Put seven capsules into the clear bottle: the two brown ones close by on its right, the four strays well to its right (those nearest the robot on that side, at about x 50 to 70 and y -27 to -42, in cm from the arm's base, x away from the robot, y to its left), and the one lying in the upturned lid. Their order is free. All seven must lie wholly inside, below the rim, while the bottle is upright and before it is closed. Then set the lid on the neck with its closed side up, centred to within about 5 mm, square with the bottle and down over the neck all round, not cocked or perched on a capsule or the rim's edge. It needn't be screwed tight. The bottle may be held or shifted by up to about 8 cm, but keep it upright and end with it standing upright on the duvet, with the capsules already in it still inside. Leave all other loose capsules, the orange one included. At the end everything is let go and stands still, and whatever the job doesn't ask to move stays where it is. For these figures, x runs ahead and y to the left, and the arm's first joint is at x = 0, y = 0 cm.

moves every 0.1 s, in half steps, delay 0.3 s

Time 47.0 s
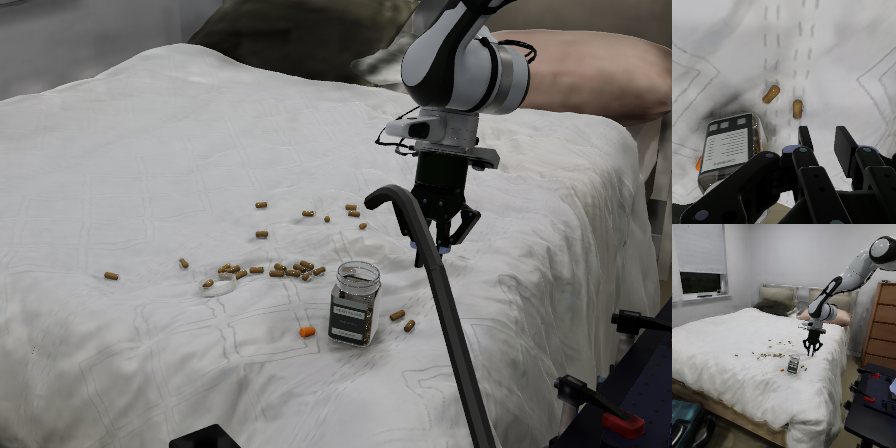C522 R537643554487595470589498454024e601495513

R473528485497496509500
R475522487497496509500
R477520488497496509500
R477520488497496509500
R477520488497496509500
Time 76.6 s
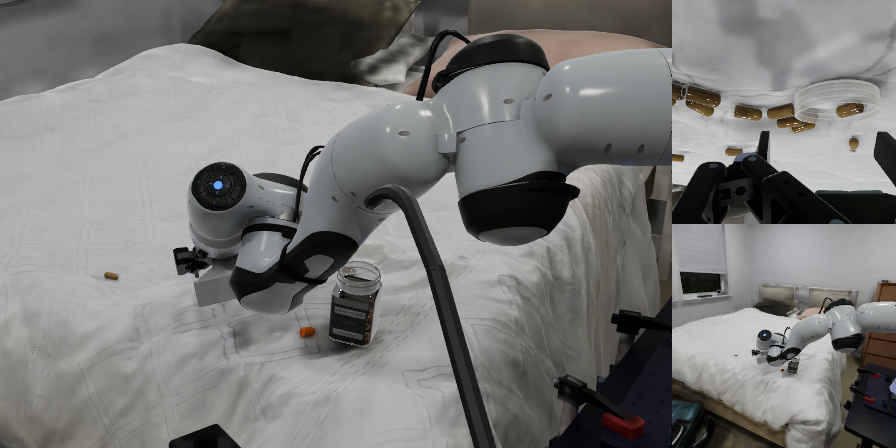C522 R456657583488567573405514472078e548565472

R487548500
R488542498
R490532499e511526529
R490524499e510516527
R492518497
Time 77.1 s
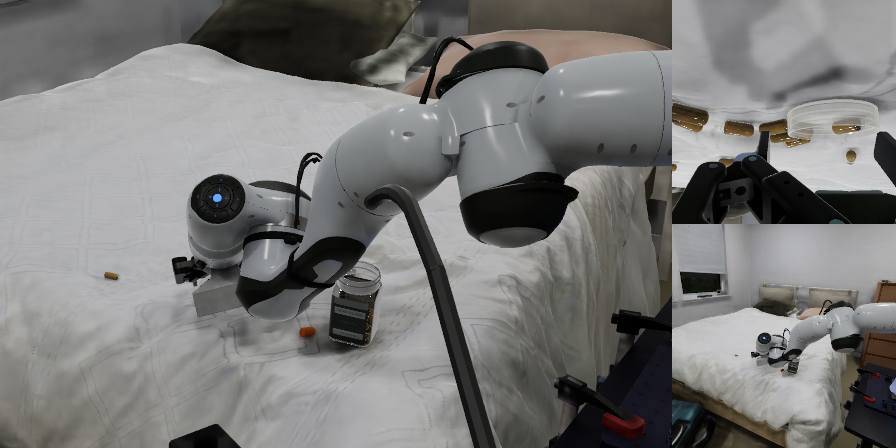C522 R454661584488567573405513472078e549567476

R492510497499502504460
R492508497499502504460
R493510496499502502460
R496514494499500502460
R497516495500500500460
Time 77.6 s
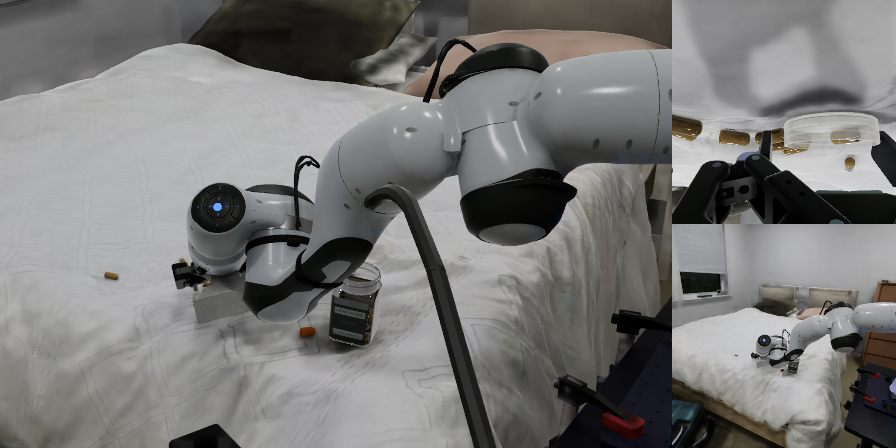C522 R454662584487566574405514471071e550568479

R497516495500500500460e504504514
R499482496e496468501
R501448496500496500490
R511426491496486494490
R522414486493476489490
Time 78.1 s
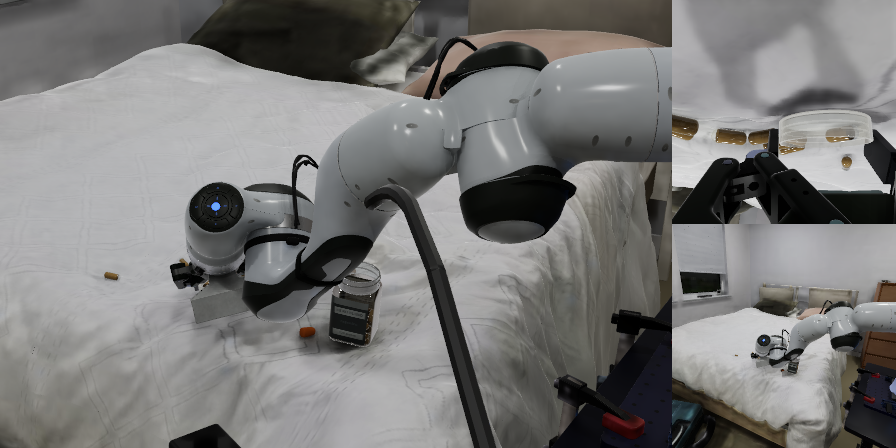C522 R453662584487566574405514471066e550567479

R540422475492464480490
R554432465489458475490
R563440458488454473490
R566444453489452471490
R566442453486450472490
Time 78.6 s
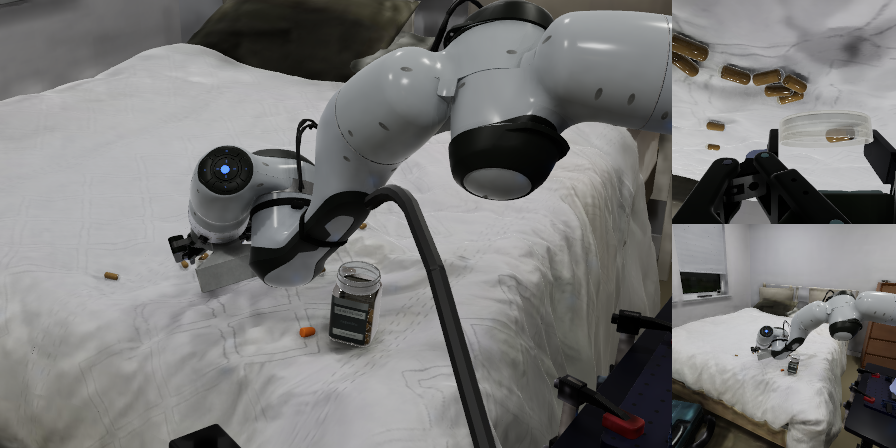C522 R452649585481567572410516460066e549554480

R568440455486448472490
R567438457486448472490
R568436460487448475490
R568438460487448475490
R569440458487448475490
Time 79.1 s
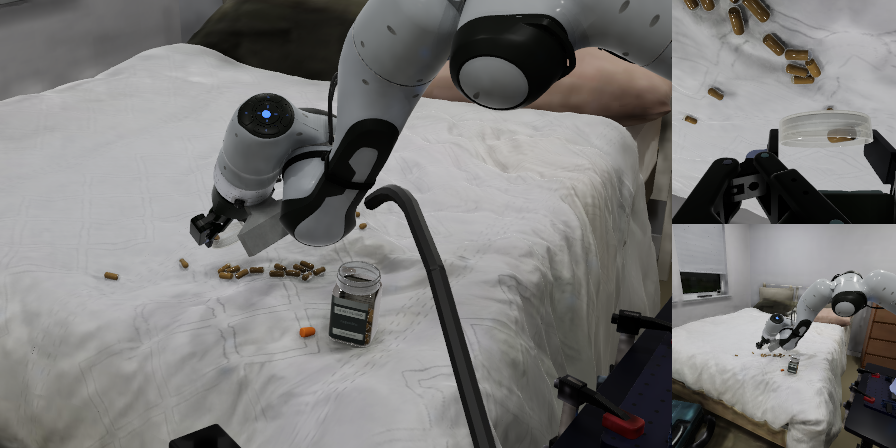C522 R458639581473574562428527436066e552532482

R570446456487448475490
R574454455488448473490
R584472452489448471490
R591488450491450470490
R598506446491450470490
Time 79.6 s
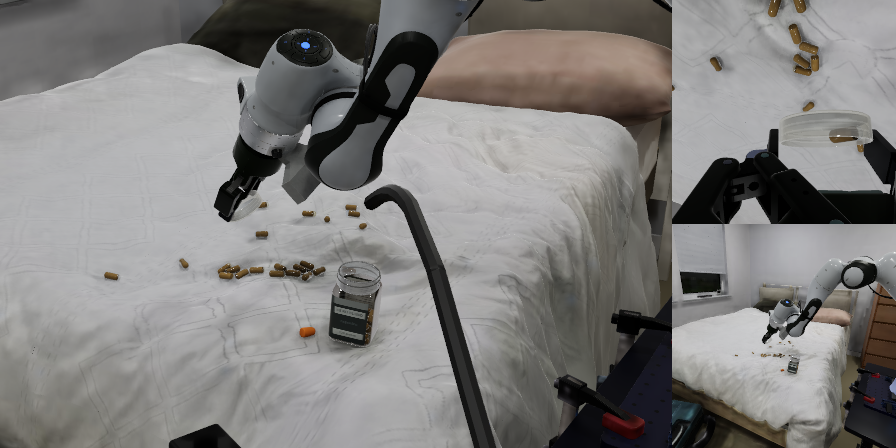C522 R464625577466581547456531416066e565513494

R603520444489450469490
R604526442489450471490
R605526445489450471490
R605526445489452471490
R604526442487452470490
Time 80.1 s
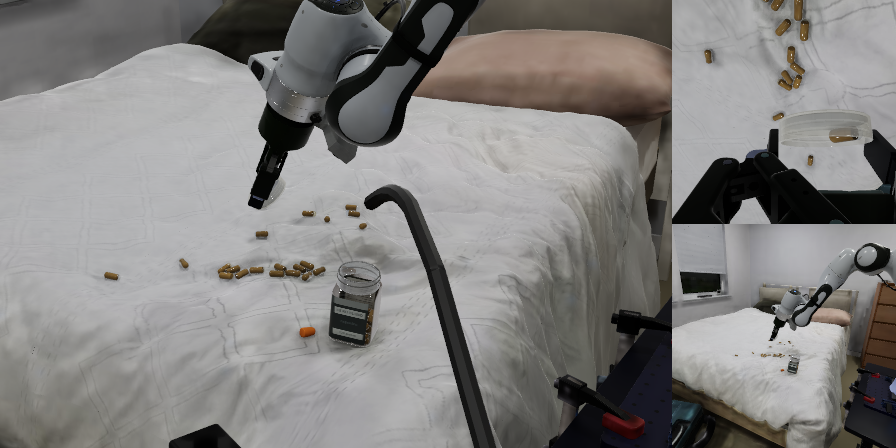C522 R474619571466588533490532406066e580502503

R601526439486452472490
R601526439486452472490
R600526441486454472490
R600526441486454472490
R598526440485454474490
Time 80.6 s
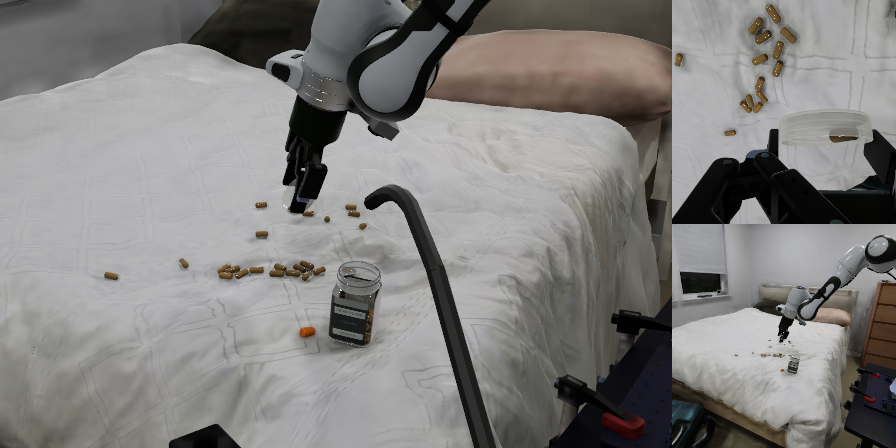C522 R488619565473594520525527407066e592496508

R596524439485454474490
R576524450487468481490
R571524452489472484490
R566524455489472484490
R566524455487474483490
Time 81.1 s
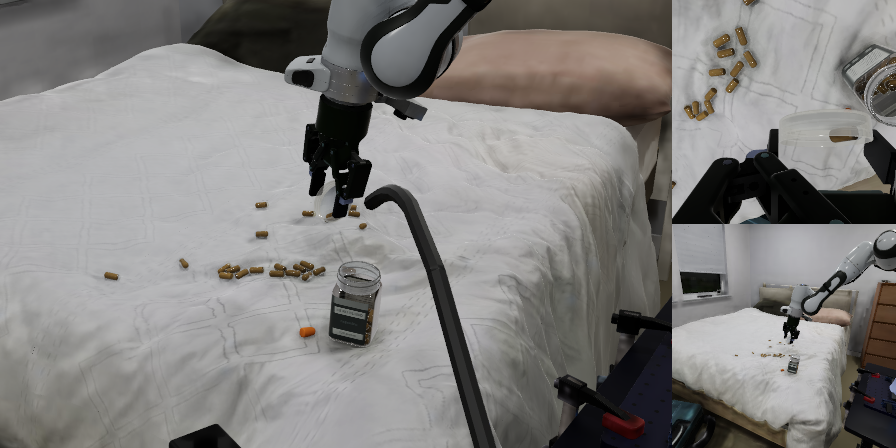C522 R501620559484598509555517418066e599492508

R553522461489482488490
R550520464489484490490
R546520465491486490490
R546520465489488490490
R545520467490488492490
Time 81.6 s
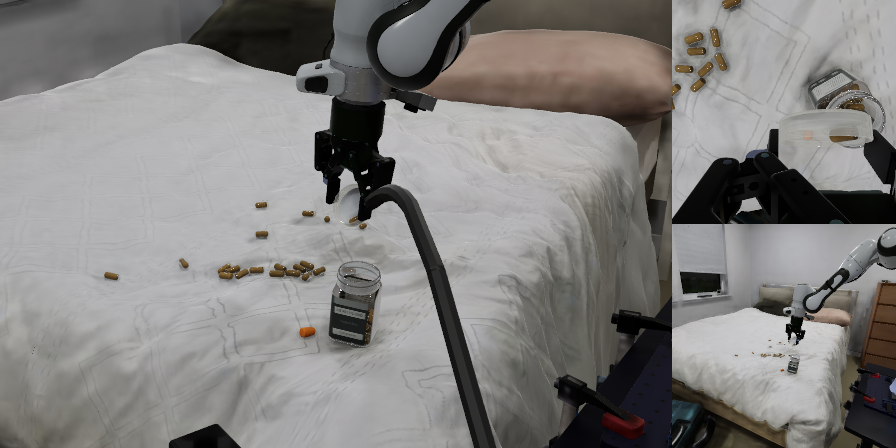C522 R508620555492600505569509428066e602490508

R543520466490488492490
R543520466490488492490
R542520468490490492490
R535518470489494494490
R530518472491498497490
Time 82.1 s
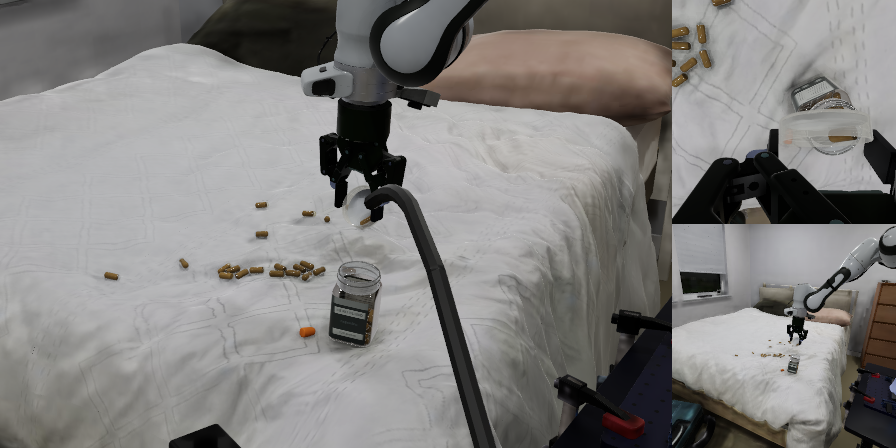C522 R512620553496600503576505435066e603490507

R525518475491500497490
R525520475492502497490
R523520476492502497490
R523520476492502499490
R519516481492502499490
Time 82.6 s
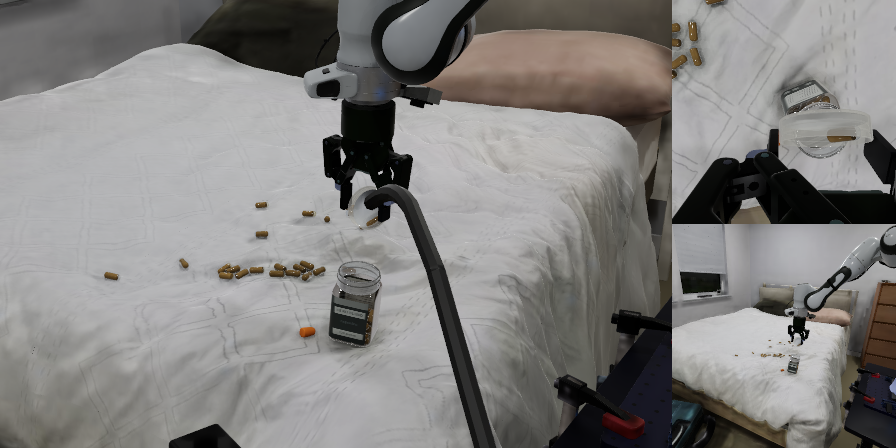C522 R514620552498600502579503438066e603489507

R516512491
R508506501
R501502503
R495500503
R493500502
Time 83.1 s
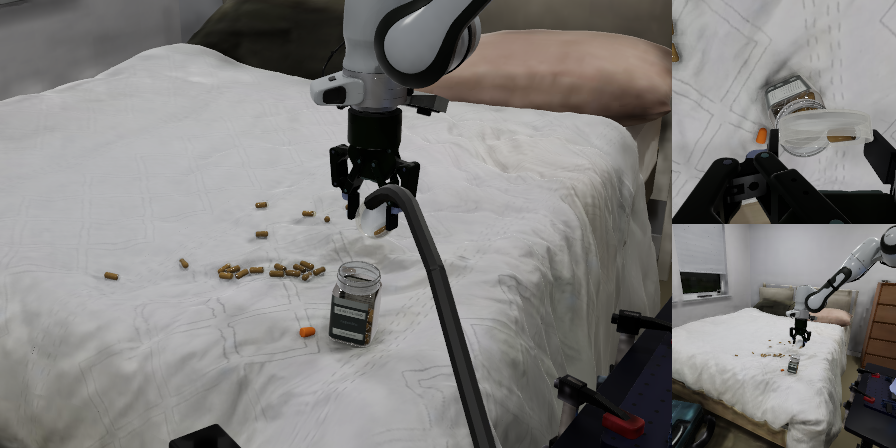C522 R517622549499600498578499438066e604489506

R494500500
R494500500
R496502499
hold
hold
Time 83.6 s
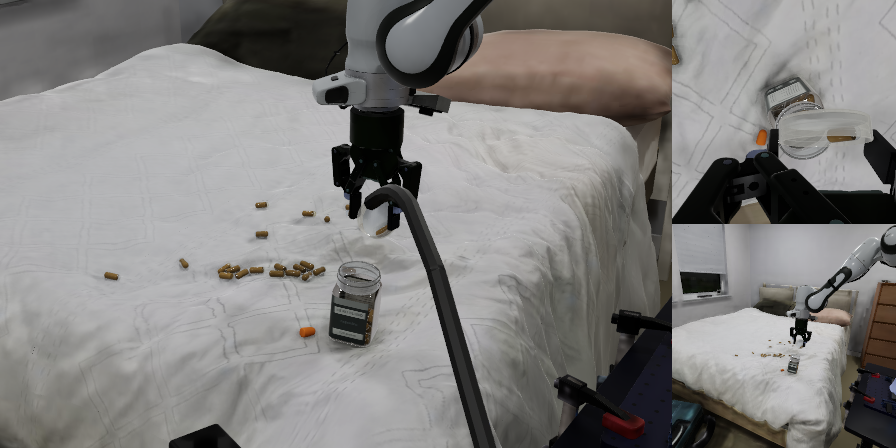C522 R517622549499600498578500437066e604488506

hold
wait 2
R487504506514500490490
R475506511526500479490
R473508510537502470490
R475506504543504466490
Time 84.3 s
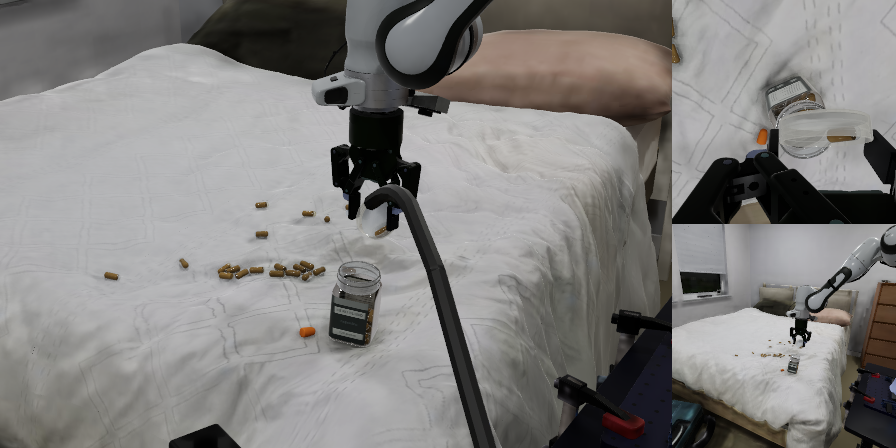C522 R517623549499600498578500438066e603489505

R484508505544504464490
R490510509546506465490
R493512515546506465490
R490512518546506465490
R486514516545506467490
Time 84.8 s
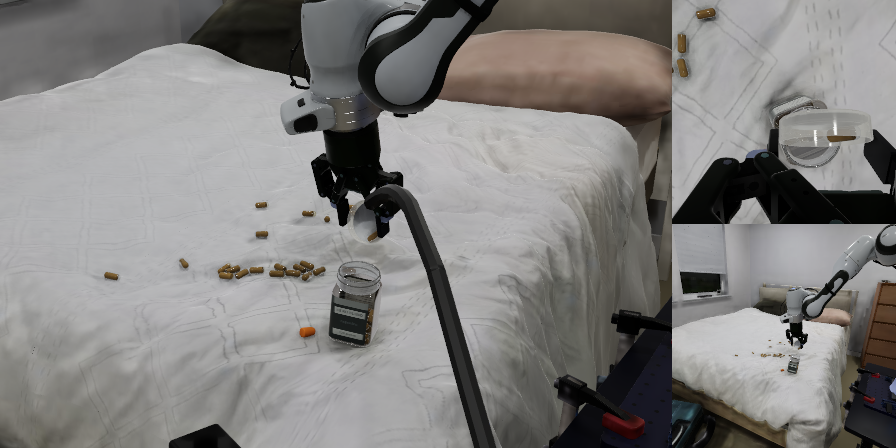C522 R514624547515597520580500440066e593490500

R484514518545506467490
R484514518544506470490
R483514520541506472490
R483512520540506475490
R483512520537506477490
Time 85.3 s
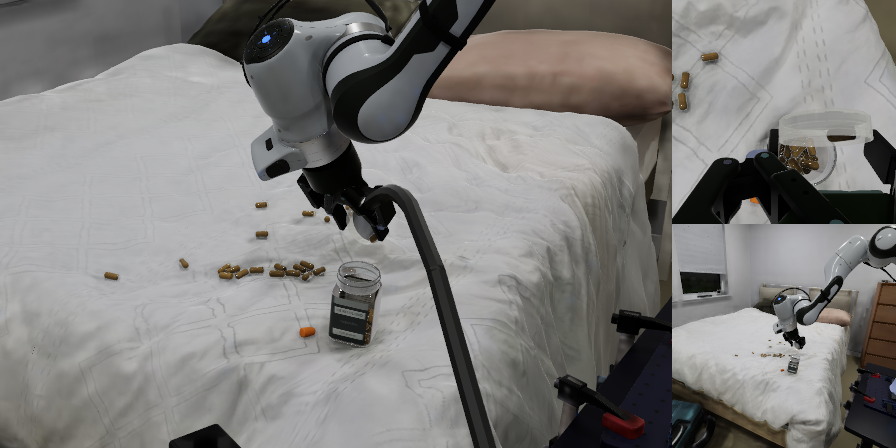C522 R514624546534584543580498440066e582493495

R483510520534504480490
R483510520532504481490
R485510518530504485490
R485508518528504486490
R487508519522504491490
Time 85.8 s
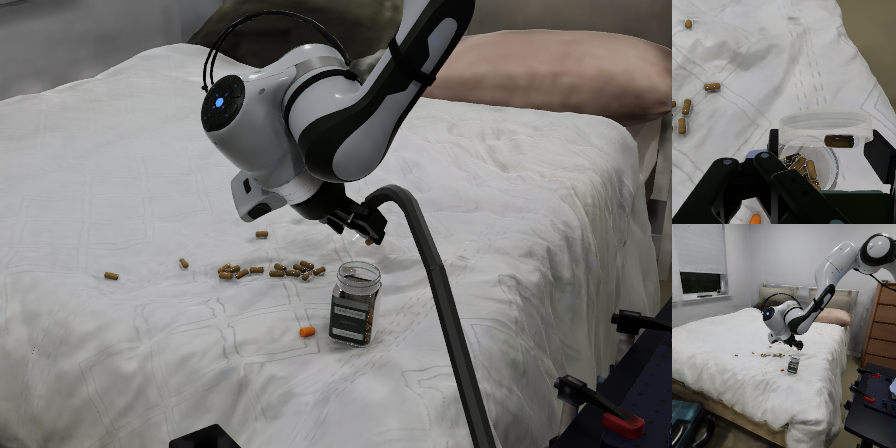C522 R513624545546568557579497439066e572500491

R487506519518504496490
R463504534518496496490
R439502549521488494490
R425504555522484492490
R415516558522478491490
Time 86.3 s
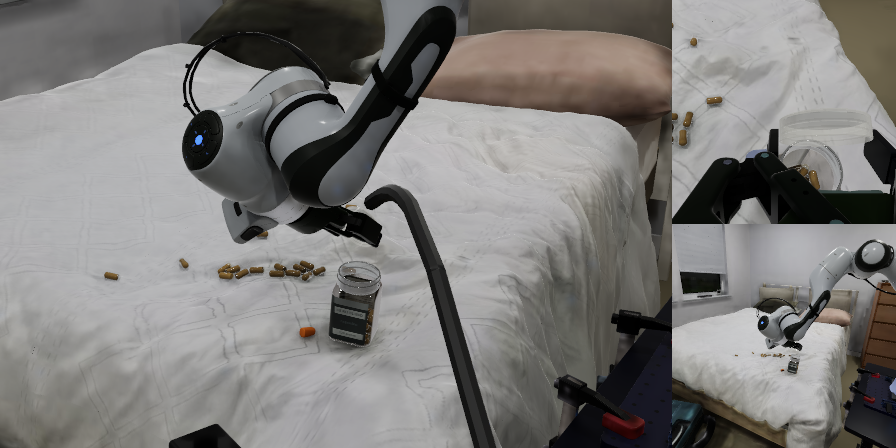C522 R512624545550559563579497439066e567506489

R411526559523476489490
R418528555520478490490
R423548552520478490490
R426564551520478490490
R428576550520478492490
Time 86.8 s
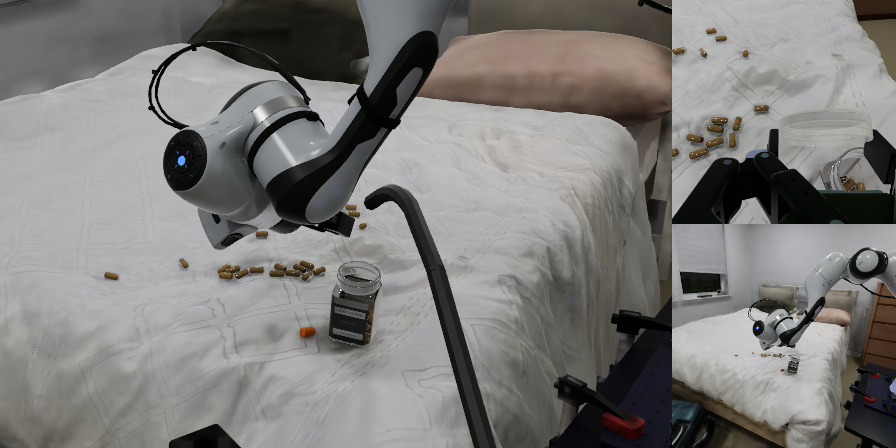C522 R500624553543552574586501450066e562512487

R434592545518478491490
R437600542517480493490
R448590535515484494490
R459590528511490497490
R469588523509494499490
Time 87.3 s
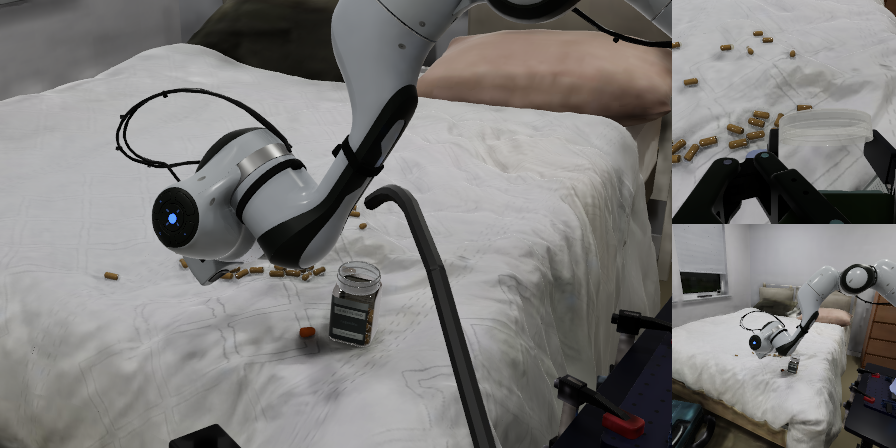C522 R490633559534543584593500462066e555525486

R477578520506496500490
R481568519506496500490
R484558516506498502490
R484550516
R487546515
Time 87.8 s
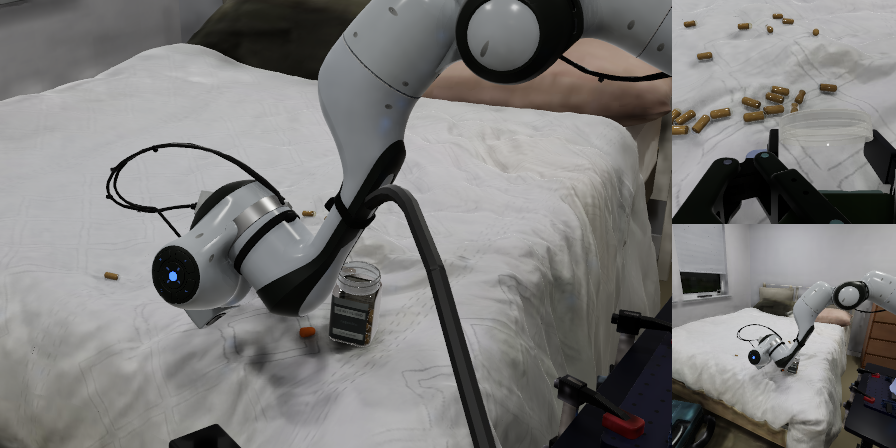C522 R486647561531539587594499467066e551539485

R489546513
R492538512
R492530512
R492524512504498501514
R492520512504498501512
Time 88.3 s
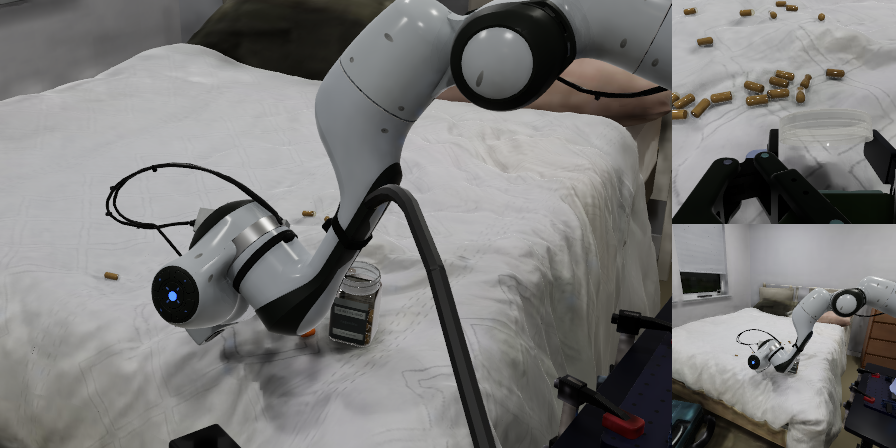C522 R485652562530539587594499467066e550545485

R494518511504498501512
R496518511504498499507
R497518509
R499516508
R500508506
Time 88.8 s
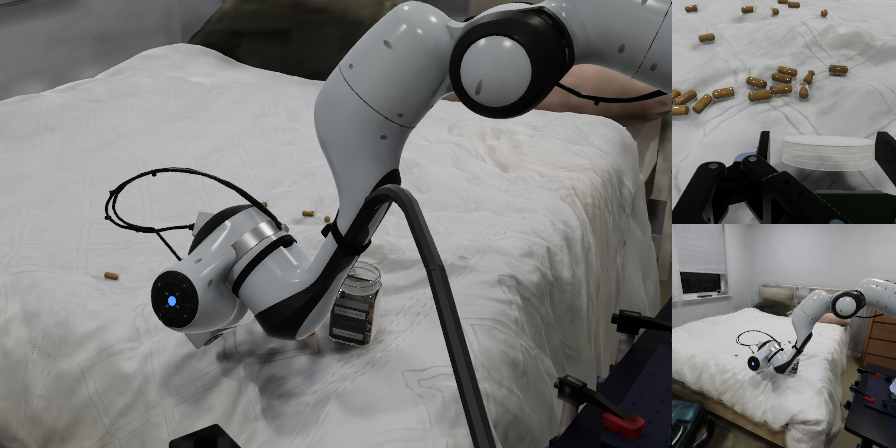C522 R484654562530539587595499468078e550547485

R501500504
R501494503
R502494501
R503496499
R506494496487504508500
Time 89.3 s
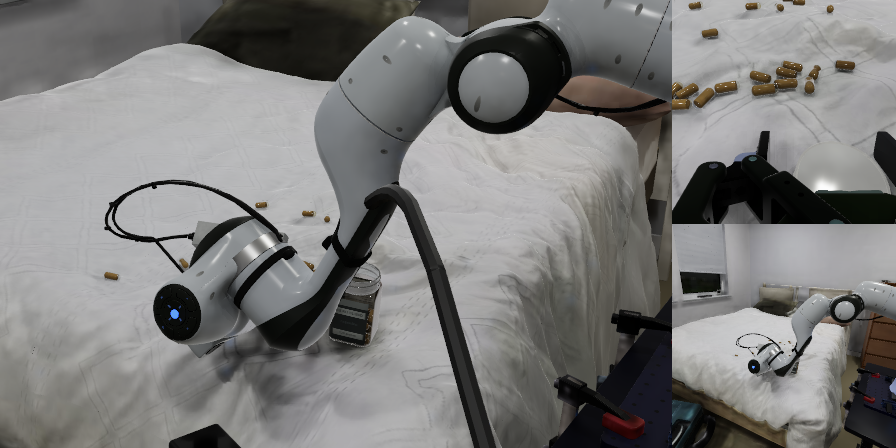C522 R484657563529537588595499469078e550550485

R506490496475508517500
R504486493463510523500
R507480492454512529500
R511478487450512530500
R515476480450510530500
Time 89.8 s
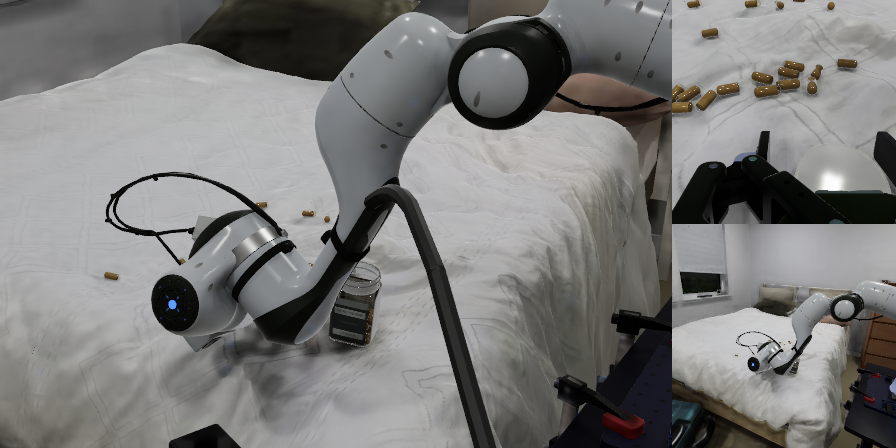C522 R483656564529542586594502467078e551549487

R520476473451510528500
R521478469451508528500
R522478465449508527500
R520478465449508527500
R520478460451508528505
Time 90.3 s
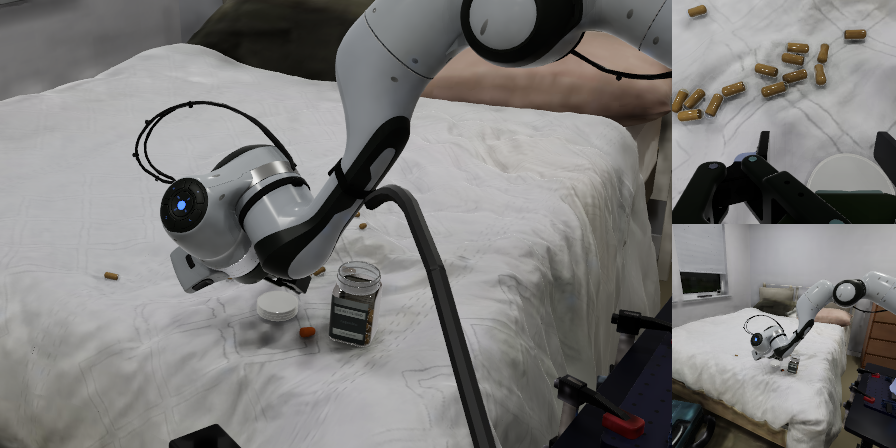C522 R481654567525567570590510459078e557537497

R517478455451508526505
R515480448453508526500
R513482441453508526500
R511484441455508527500e565452545
R513484443460506525500e560458541
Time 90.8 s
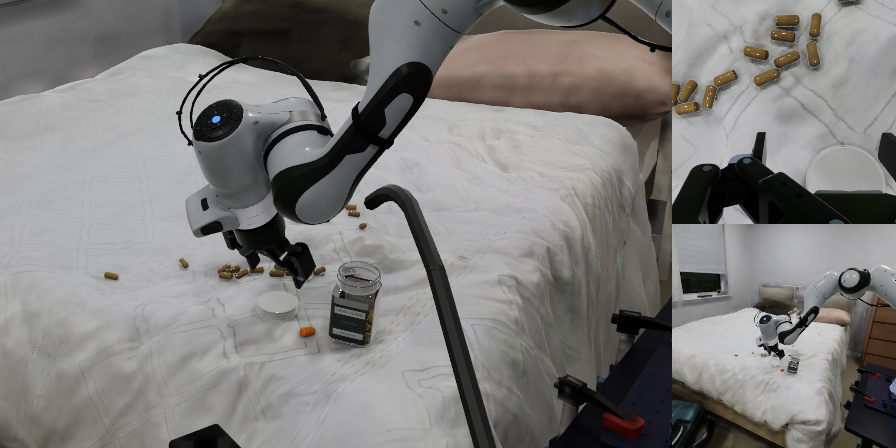C522 R481652565515587547585513449083e566527507

R511484449465504522500
R511484449466504520500
R509484448468504519500
R509484448468504519500
R508486456477502513500
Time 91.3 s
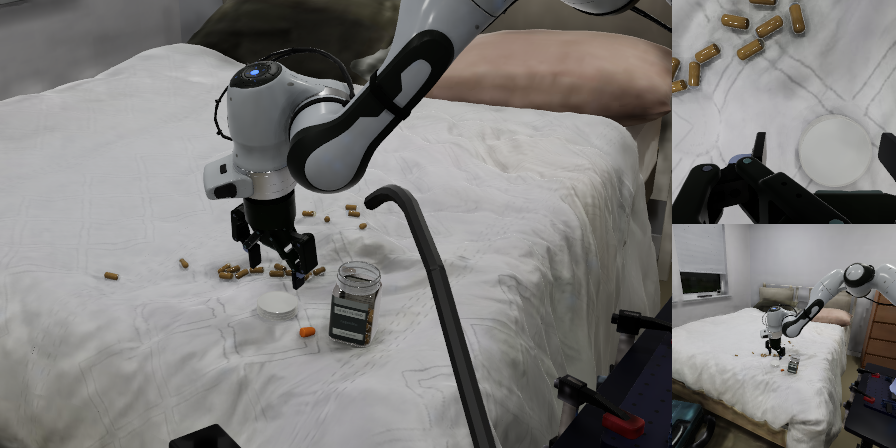C522 R481651561502597524580513441083e575524516

R510488463485500508500
R509492467492498506500
R506494468494498504500
R506494468495498503500
R507492473
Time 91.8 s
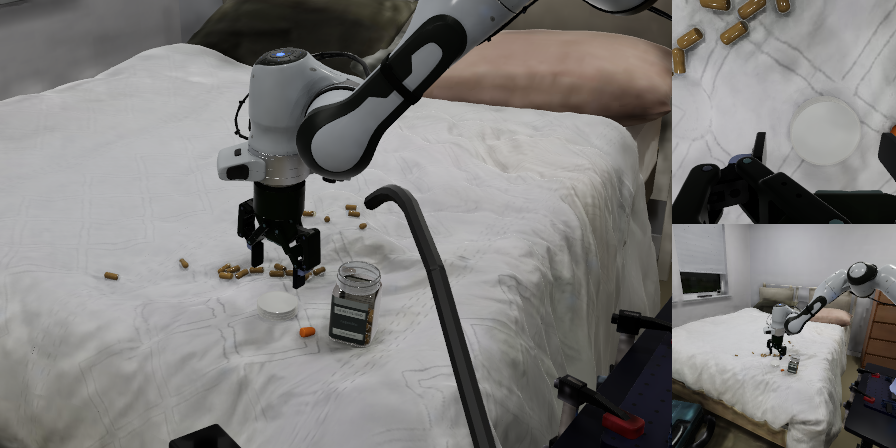C522 R481649558495599511577511437083e581523520

R510490478
R511490487
R511492493
R509496499
R506500502
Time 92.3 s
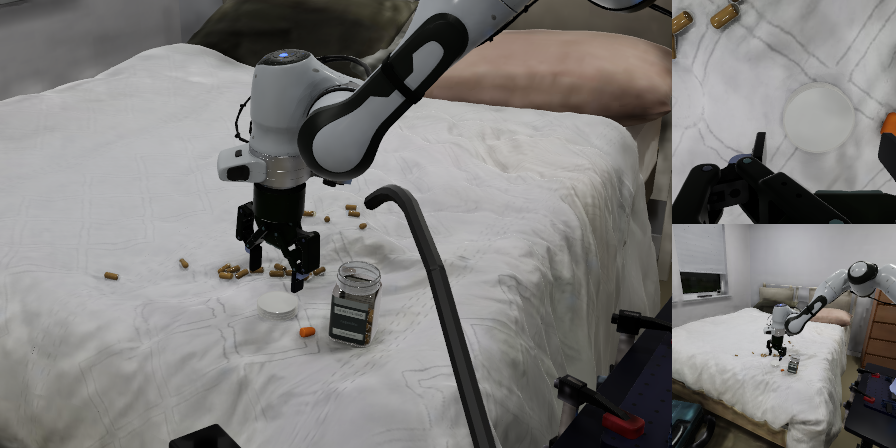C522 R481649554493599509577511438083e581522520

R501504504
R499504504
R497504503
R495504503
R496504501
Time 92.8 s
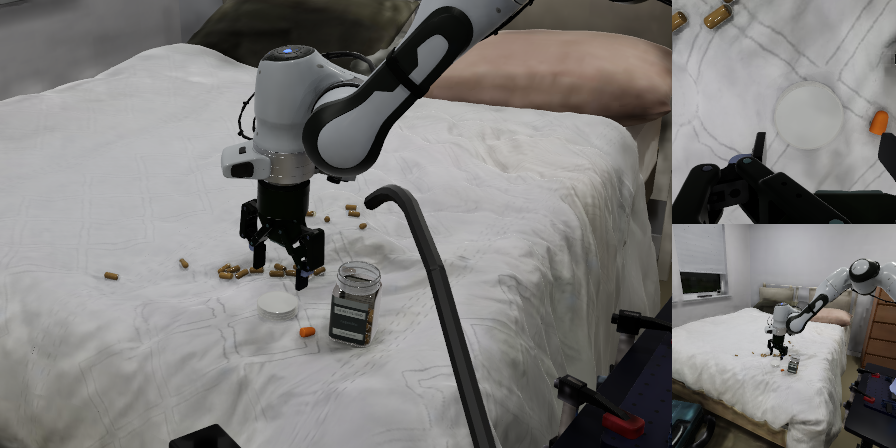C522 R482648554493599508578510438083e582520520

R496504501
R496504501
R496504501
R496502501
R496502501
R495502503
R495502503
R495502503
R495502503
R497502503
R497502501
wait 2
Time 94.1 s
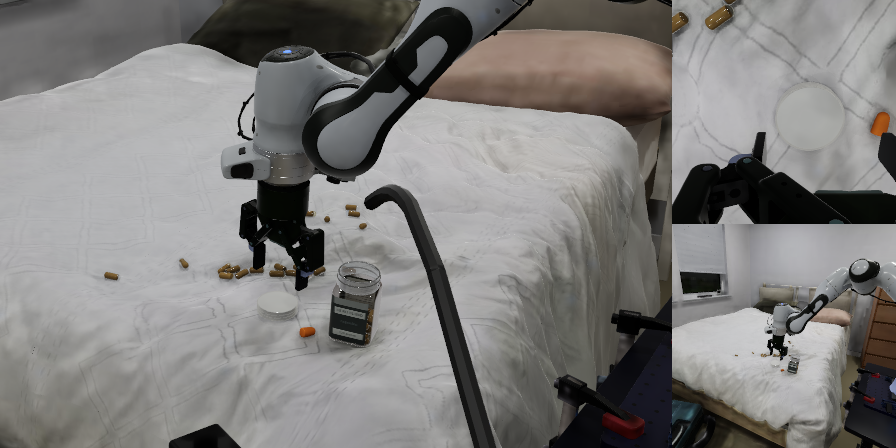C522 R482648554493599509578511438083e582520519

hold
hold
hold
hold
hold
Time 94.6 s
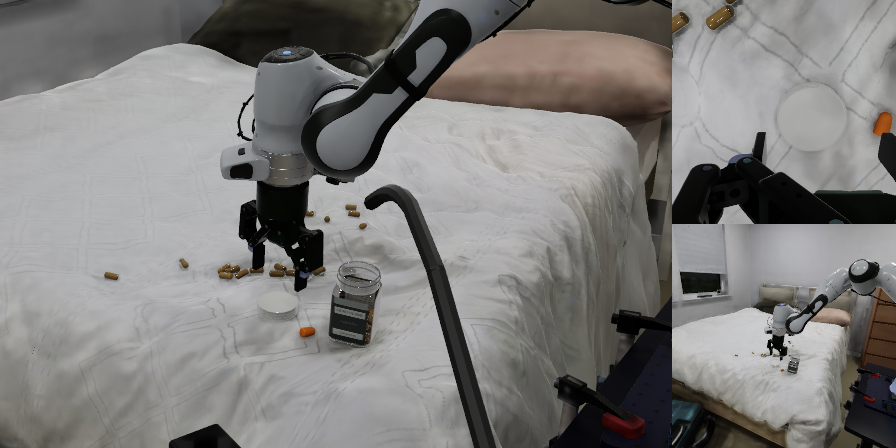C522 R482649554493599509578511438083e581521520

R499518504
R497536508
R497552509501500496500
R496560513
R494554513
R492544512
R491534514
R493530515
R493528515
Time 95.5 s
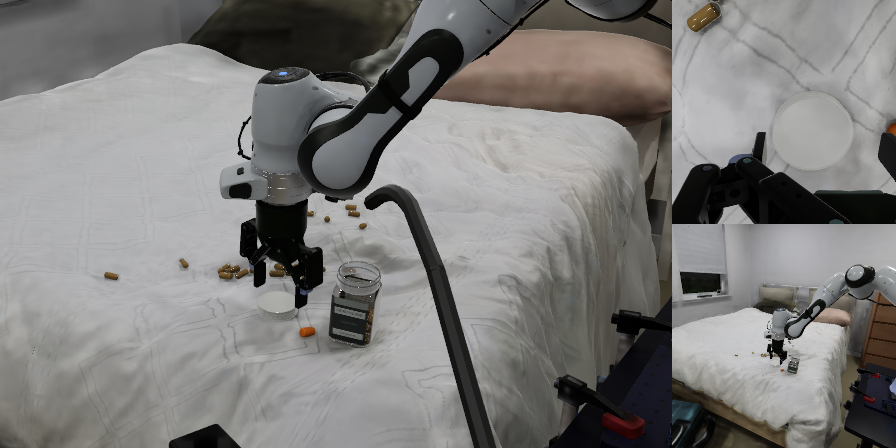C522 R482657554495600508577509437083e579526520

R494530513
R494520511
R494510511
R495500509
R497494509
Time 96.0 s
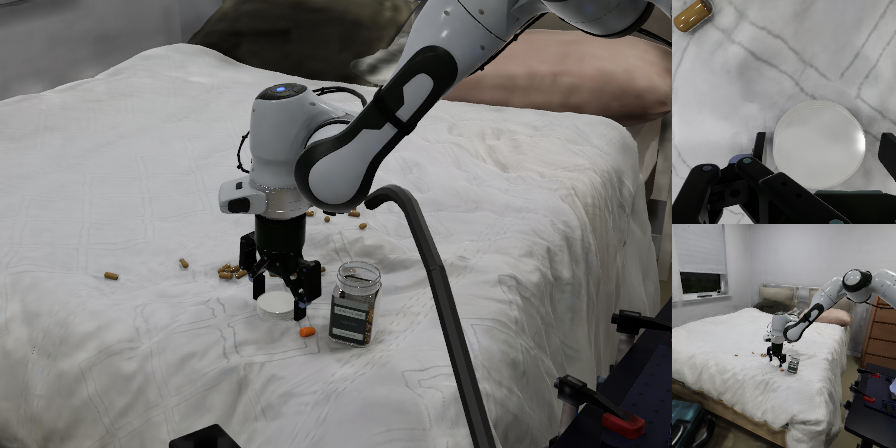C522 R482662555496600507577508437083e577530521

R499494510504496501460
R499494508504496501460
R500494506504496501460
R500494506504498501460
R502500507504498501460
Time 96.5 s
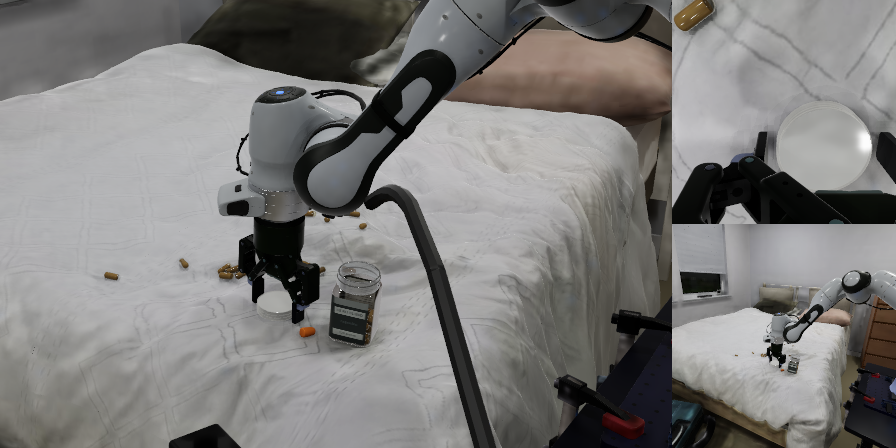C522 R481663555495600507577508437076e577532521

R502502507504498501460
R508454503504498501460
R511406499
R518364496
R532332487
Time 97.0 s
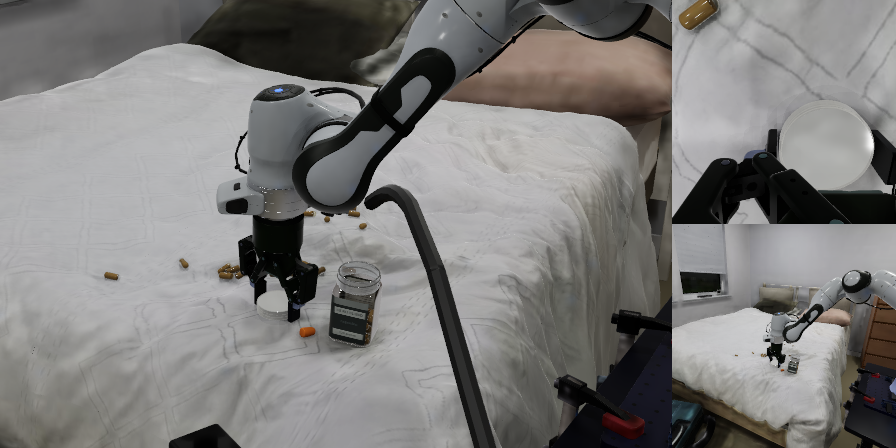C522 R481662556495600508577508437068e577530520

R561338470499498496490
R585356455
R607398439498498493490e572360455
R617432434498498493490e569374451
R613454434
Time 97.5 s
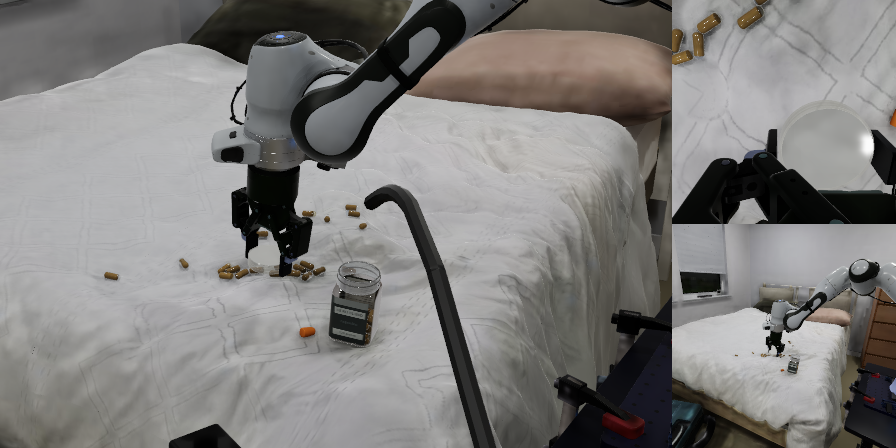C522 R478641557491599510577513437068e582519519

R589470448
R578474456
R568474462
R561476463
R556476466
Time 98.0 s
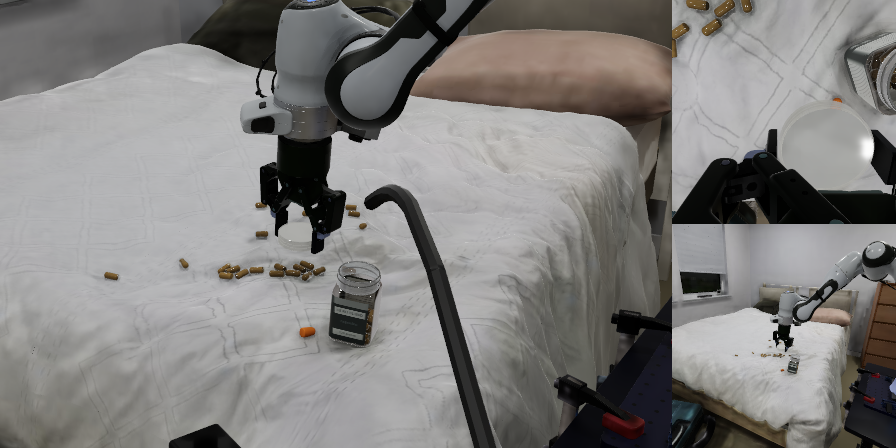C522 R491630549493599509578511438068e591503514

R551476468
R546478471
R542478474
R540480475
R540480475
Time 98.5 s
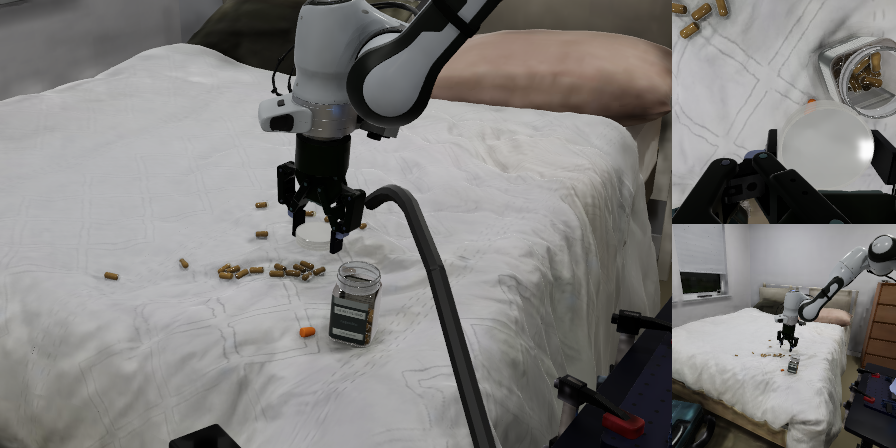C522 R497629545493599508578511438068e594497511

R537482479
R532484481
R528486484
R524488485
R522488486
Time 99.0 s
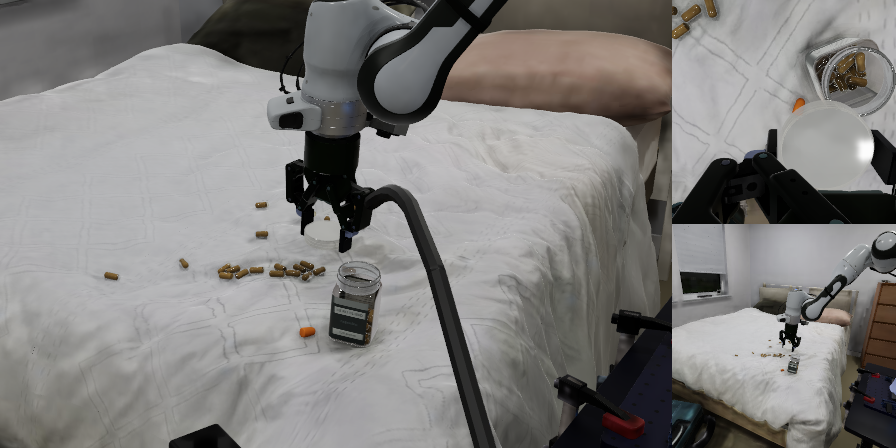C522 R500627543493599508578510439068e596494509

R518490489
R515492494
R508494496
hold
hold
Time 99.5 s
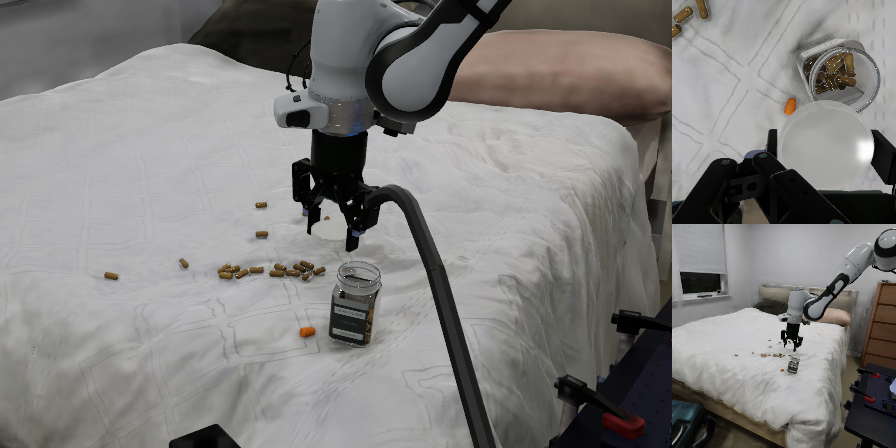C522 R503626541493599508578510438068e598492508

R496502501
R496504501
R496504501
R496504501
R496504501
R496504501
R496504501
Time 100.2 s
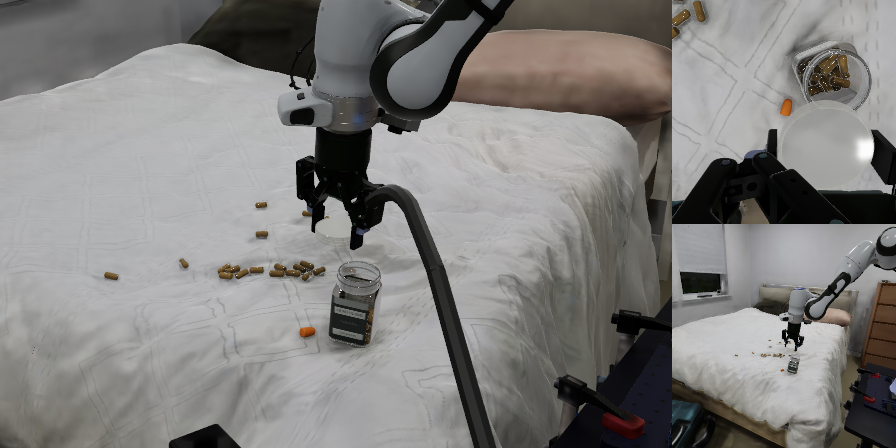C522 R504625541494599509578510438068e599491507

R496504501
R496504501
R496504501
R496502501
R495502503
R497500503
R497500503
R497500503
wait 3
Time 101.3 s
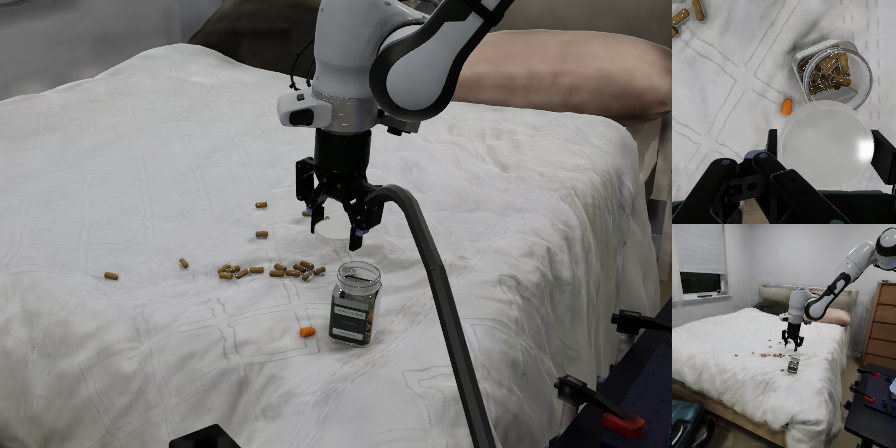C522 R503625541493599508578510438068e599492507

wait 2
R506504502
R509508503
R513510506502500501490
R516512508
R518514508
R519514506
R522516503
